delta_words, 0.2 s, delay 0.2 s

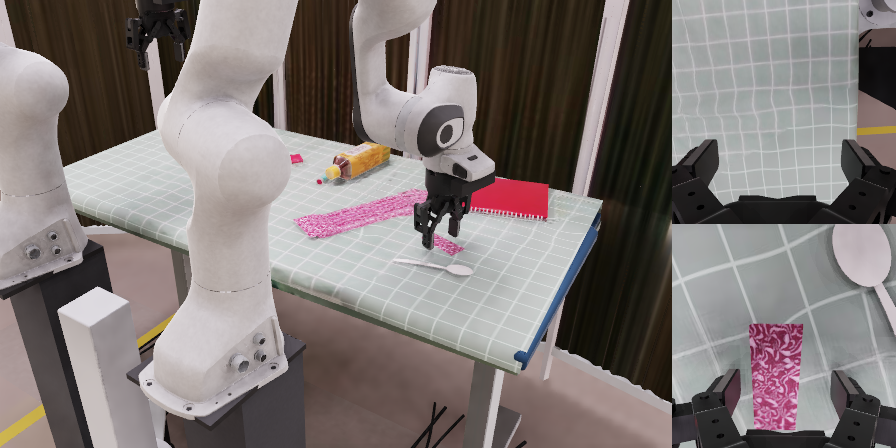R 207 602 1047, 2 100 2, -78 3 -63, 63. L -364 327 1299, -1 100 1, -60 0 -80, 85. Camera 623, 0 48 88, 100 0 0

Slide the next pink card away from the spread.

R left 46 up 13 away 12 cw 2 open 1
